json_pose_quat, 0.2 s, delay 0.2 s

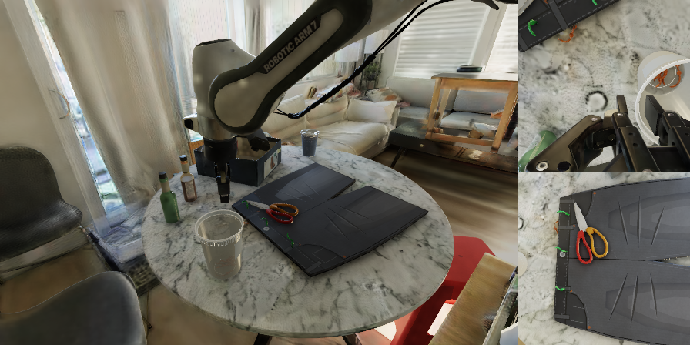R 600 264 179, 10 -2 -100, -88 47 -9, 24. Camera 112 516 515, 72 -53 -45, -61 -79 -3
{"arm": {"position": [0.600, 0.264, 0.179], "rotation": [0.036, -0.513, 0.857, -0.033], "gripper": 0.024}}

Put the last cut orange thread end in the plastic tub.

{"arm": {"position": [0.629, 0.235, 0.176], "rotation": [0.083, -0.344, 0.935, -0.018]}}
